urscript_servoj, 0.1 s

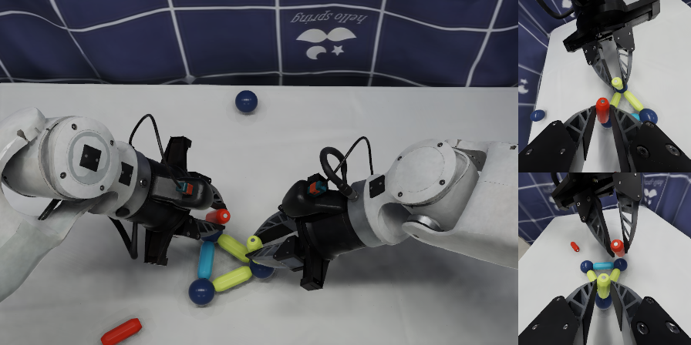R joints -4 -54 -37 -84 71 -4 29, 405 7 64, 0 77 -64, 99 -8 -10, 18. L joints 53 -49 -43 -94 8 17 -66, 436 65 92, 13 -56 -82, -95 17 -26, 18. Camera 104 6 815, 48 1 -88, 1 -100 0
servoj([-0.0768, -0.9380, -0.6460, -1.4651, 1.2422, -0.0697, 0.5071]) # right
rq_move(197) # right
servoj([0.9221, -0.8639, -0.7446, -1.6356, 0.1356, 0.2889, -1.1507]) # left
rq_move(198) # left

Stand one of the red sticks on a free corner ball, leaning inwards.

rq_move(243) # right
servoj([0.9612, -0.8812, -0.7519, -1.6024, 0.1322, 0.2716, -1.1095]) # left
rq_move(243) # left
